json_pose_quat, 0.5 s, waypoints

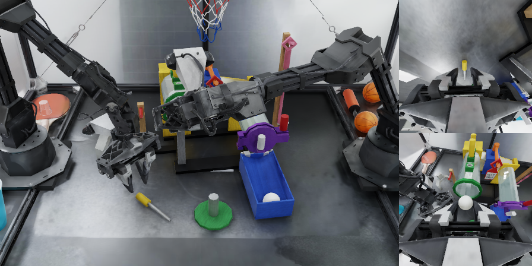R -80 50 221, 74 22 -64, 28 -96 0, 38. L -105 165 52, -13 -13 -98, 74 -67 -1, 36. Camera -830 7 729, 81 1 -59, 1 -100 0
{"right": {"position": [-0.080, 0.050, 0.221], "rotation": [0.061, -0.897, -0.127, -0.419], "gripper": 0.038}, "left": {"position": [-0.105, 0.165, 0.052], "rotation": [0.034, 0.909, 0.406, -0.084], "gripper": 0.036}}

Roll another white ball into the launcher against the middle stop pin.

{"right": {"position": [-0.082, 0.049, 0.222], "rotation": [0.065, -0.896, -0.130, -0.419], "gripper": 0.031}, "left": {"position": [-0.109, 0.158, 0.053], "rotation": [0.041, 0.911, 0.401, -0.091]}}
